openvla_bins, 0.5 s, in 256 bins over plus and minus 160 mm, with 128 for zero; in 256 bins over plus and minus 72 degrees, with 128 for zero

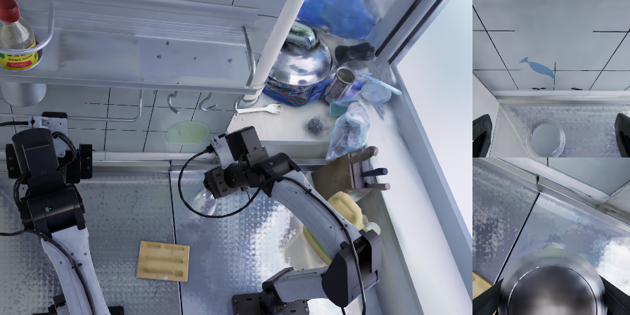R -47 52 1115, -50 10 86, 79 -37 50, 61. L -358 -18 883, -28 -42 86, 95 0 30, 98. Camera 1120, 27 -52 -81

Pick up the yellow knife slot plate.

128 128 128 128 128 129 254 128 128 128 128 128 128 255
